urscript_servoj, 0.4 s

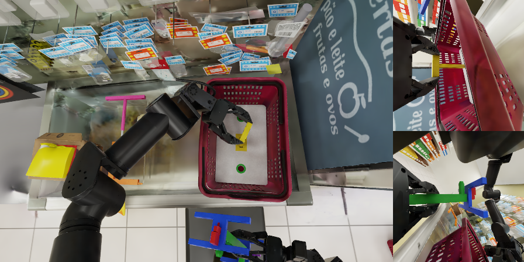R joints 36 -41 31 -99 -29 -31 49, 94 -21 138, 19 98 -2, 89 -18 -41, 29. L joints -68 17 -80 -56 -149 2 73, 451 -87 199, -38 -72 -58, 89 -46 -1, 72. Camera 296 -6 882, 24 12 -96, -1 -99 -13
servoj([0.6269, -0.7113, 0.5368, -1.7203, -0.5092, -0.5325, 0.8590]) # right
rq_move(184) # right
servoj([-1.1790, 0.2933, -1.3918, -0.9856, -2.6037, 0.0421, 1.2655]) # left
rq_move(77) # left

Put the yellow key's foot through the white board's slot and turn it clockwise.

rq_move(255) # right
servoj([-1.1979, 0.2119, -1.3991, -0.8316, -2.6256, 0.1348, 1.3518]) # left
rq_move(179) # left
